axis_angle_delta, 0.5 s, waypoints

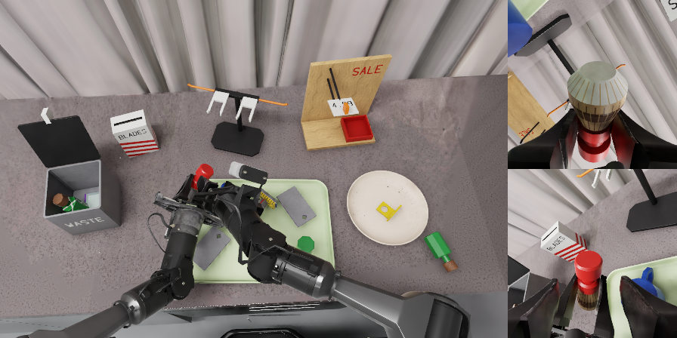R 322 74 194, 78 43 -46, 5 -76 -64, 55. L 352 119 148, 98 -16 -9, 18 80 57, 30. Camera 17 -8 848, 46 0 -89, -3 -100 -2

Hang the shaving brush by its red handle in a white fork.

right position: 0.0 0.0 0.0; rotation: 0.99 0.13 0.10 0.2; gripper: 5.6
left position: -0.1 -0.5 0.1; rotation: -0.35 -0.21 -0.91 1.0; gripper: 2.0
